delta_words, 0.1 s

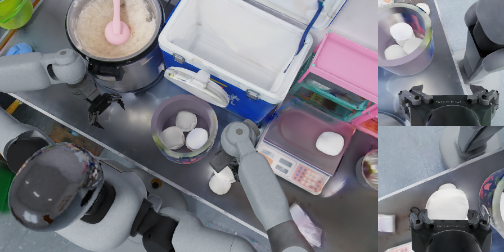R 139 1156 143, 0 99 -16, -63 13 76, 80. L -276 1161 334, 31 90 -29, -68 0 -73, 101. Camera 1397, 0 97 26, 100 0 0

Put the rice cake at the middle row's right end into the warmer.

R away 5 tipaway 0 close 6 L right 0 open 1
